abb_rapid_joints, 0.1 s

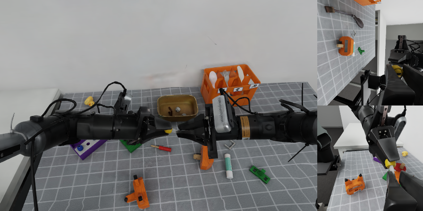R joints 23 94 -41 -78 -60 39, 258 -6 232, 11 96 -26, 99 -11 2, 12. L joints -12 88 -41 -91 60 41, 263 37 239, 15 -93 -32, -2 -33 94, 19. Camera 11 42 616, 66 2 -75, -1 -100 -3
T_ROB_R: MoveAbsJ [23.0,93.8,-40.7,-78.2,-60.0,38.8], vmax, fine, tool0;
T_ROB_R: g_MoveTo 12.2;
T_ROB_L: MoveAbsJ [-11.7,87.8,-40.9,-91.1,59.6,40.7], vmax, fine, tool0;
T_ROB_L: g_MoveTo 18.8;

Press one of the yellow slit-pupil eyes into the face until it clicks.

T_ROB_R: MoveAbsJ [23.0,93.8,-40.7,-78.2,-59.9,39.0], vmax, fine, tool0;
T_ROB_R: g_MoveTo 0.0;
T_ROB_L: g_MoveTo 0.0;
